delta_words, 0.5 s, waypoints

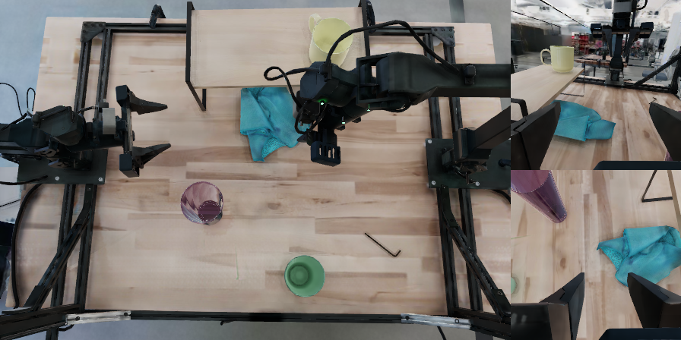R 91 783 270, -49 87 -3, 5 6 100, 38. L -191 814 288, 99 0 14, 14 -6 -99, 80. Camera 1019, 0 97 23, 100 0 0

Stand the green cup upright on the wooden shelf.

R left 2 down 69 near 195 tipnear 2 ccw 27 tipleft 4 open 2 L right 0
